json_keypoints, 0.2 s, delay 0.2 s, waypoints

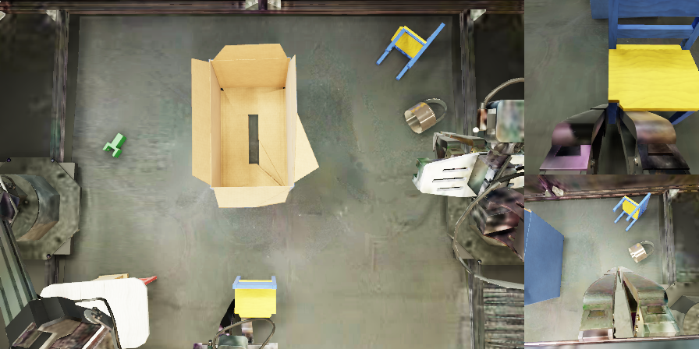R 107 -267 245, 66 12 -74, 8 -99 -9, 0. L -184 46 32, 82 0 -57, 0 -100 1, 5. Camera -11 -10 848, 10 1 -99, 1 -100 -1
{"right": {"points": [28.0, -280.8, 334.2, 106.3, -256.7, 245.8, 107.9, -276.6, 244.1]}, "left": {"points": [-283.0, 46.5, 100.7, -184.3, 33.6, 32.6, -184.3, 58.7, 32.4]}}

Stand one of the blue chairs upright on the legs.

{"right": {"points": [27.3, -280.9, 333.9, 105.6, -257.1, 245.5, 107.1, -276.9, 243.8]}, "left": {"points": [-282.2, 45.2, 88.9, -183.2, 36.1, 20.9, -183.4, 56.1, 20.9]}}
